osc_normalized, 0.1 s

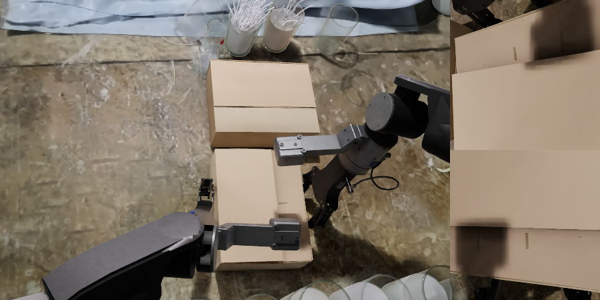R 401 -144 52, -22 26 -94, 96 -11 -25, 70. L 414 42 44, 46 -29 -84, -86 8 -50, 70. Camera 163 192 859, 40 -21 -89, -14 -97 17

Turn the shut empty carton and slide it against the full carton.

[-0.037, 0.004, -0.002, 0.006, 0.003, -0.086, -1.00, 0.026, -0.003, 0.000, 0.005, -0.005, -0.098, -0.97]
